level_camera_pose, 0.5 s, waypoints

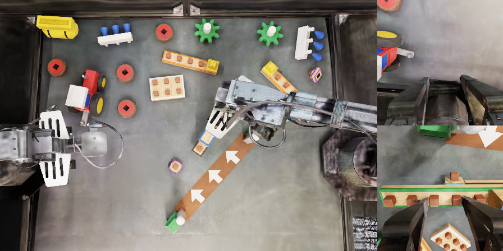R 88 784 130, 1 100 2, -57 2 -82, 45. L -279 721 32, 1 100 0, 13 0 -99, 45. Camera 861, 0 99 12, 100 1 0
R522696282501600502443502418045 L430680258501600500513500401045

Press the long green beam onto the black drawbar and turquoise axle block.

R531683289500600500405501468000 L430680258500600500513500401046
